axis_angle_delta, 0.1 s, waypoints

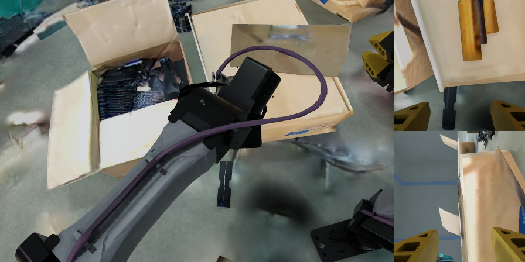R 347 -383 159, 91 40 -4, -2 -5 -100, 46. L 251 -35 184, 39 -9 -92, -29 -96 -3, 53. Camera 12 -3 720, 44 6 -90, -25 -95 -19

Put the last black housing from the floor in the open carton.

right position: 0.0 0.0 0.0; rotation: -0.11 0.02 0.99 0.2; gripper: 4.6
left position: -3.4 2.5 0.1; rotation: -0.37 -0.33 0.87 3.6; gripper: 5.4
